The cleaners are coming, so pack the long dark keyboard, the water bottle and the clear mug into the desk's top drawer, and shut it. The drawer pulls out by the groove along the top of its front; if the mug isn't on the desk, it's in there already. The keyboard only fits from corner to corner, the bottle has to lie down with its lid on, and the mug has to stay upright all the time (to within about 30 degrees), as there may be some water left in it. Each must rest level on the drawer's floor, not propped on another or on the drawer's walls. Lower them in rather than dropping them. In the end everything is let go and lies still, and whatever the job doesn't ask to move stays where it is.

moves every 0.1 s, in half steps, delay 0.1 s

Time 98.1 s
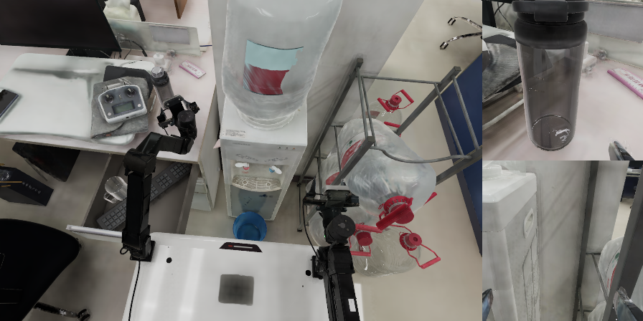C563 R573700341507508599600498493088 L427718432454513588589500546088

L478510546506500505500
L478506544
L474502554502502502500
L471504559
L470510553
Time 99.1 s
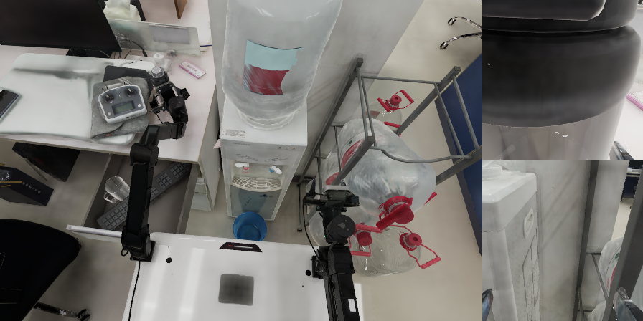C563 R573700341507508599600498493088 L415721452452508587588500548088

L502502502500502502460
L502502502498502502460
L502502502500502500460
L502502502498502500460
L502502502498502500460
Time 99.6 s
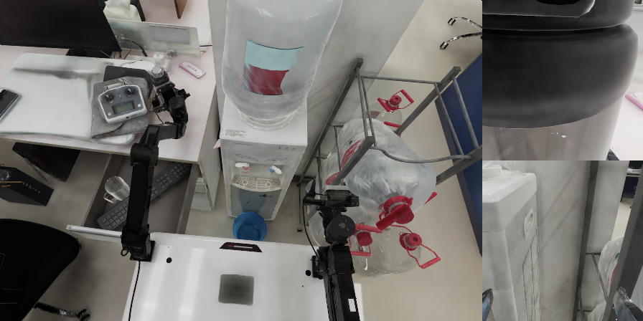C563 R573700341507508599600498493088 L415721452452507588588500548070

L505480492
L511458483
L515450461490506497490
L519440442487508493490
L512442455495506492490
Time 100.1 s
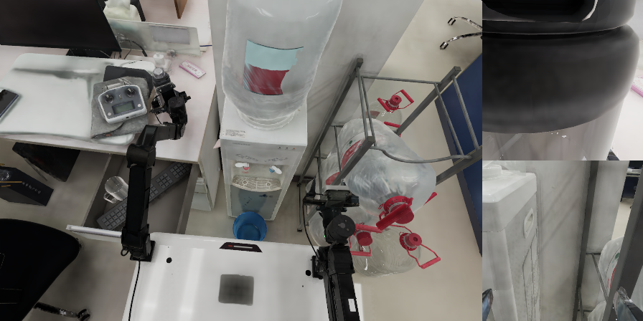C563 R573700341507508599600498493088 L417720447456517588590506544070

L512440455497508490490
L513444443493510487490
L511448445493508489490
L512446447493508489490
L515450439489510487490
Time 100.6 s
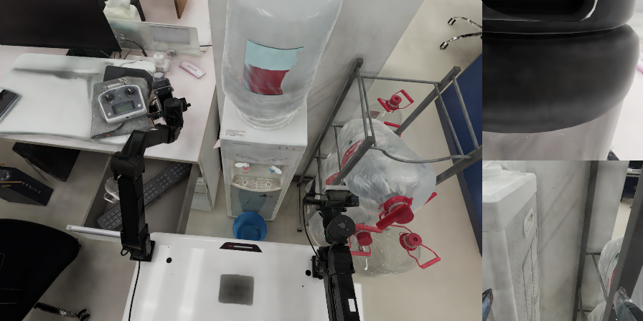C563 R573700341507508599600498493088 L421716432467535588594506533070

L511454445489508489490
L509454445489510489490
L511458439487512491490
L506462449489508493490
L502464450490510495490
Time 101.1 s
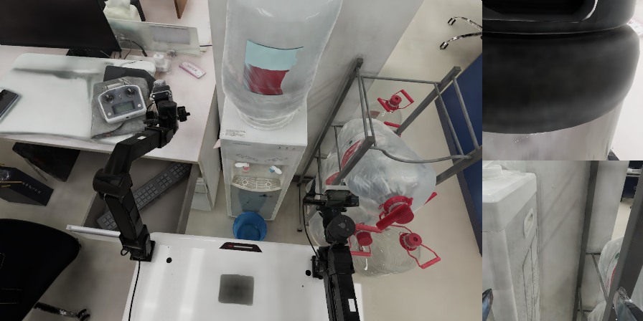C563 R573700341507508599600498493088 L425713418479552583597505522070

L501470440485514493490
L498470454490510497490
L494474454488512499490
L493480444484518499490
L493480460490512501490
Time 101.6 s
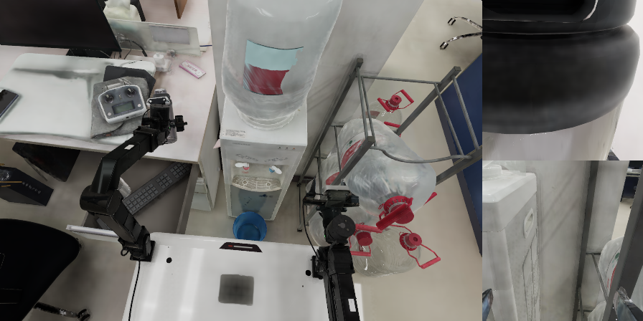C563 R573700341507508599600498493088 L426713403492569572600503508070

L493486460490514503490
L490490453486520505490
L483494439478526506490
L481500439479528508490
L483506439479528508490
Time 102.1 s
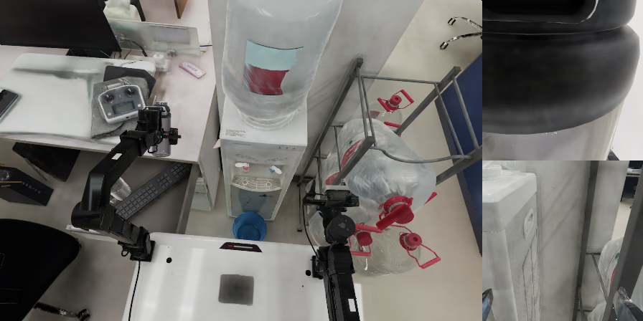C563 R573700341507508599600498493088 L423715389502581558599505490070

L483508439479530508490
L483508439477530508490
L483508439477530508490
L485510437477532508490
L485510437477532508490
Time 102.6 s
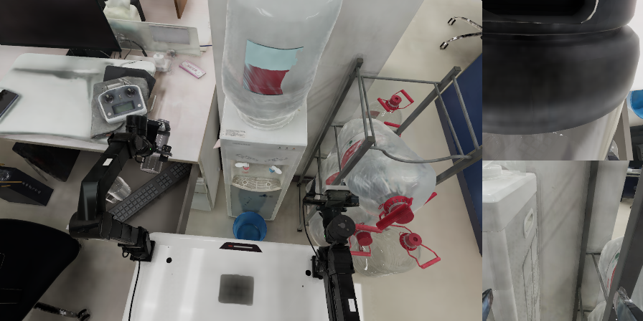C563 R573700341507508599600498493088 L420720374509592537594505466070

L485512435475532508490
L484514433473530508490
L484526433472528506490
L487538435472526506490
L492530454480518504490
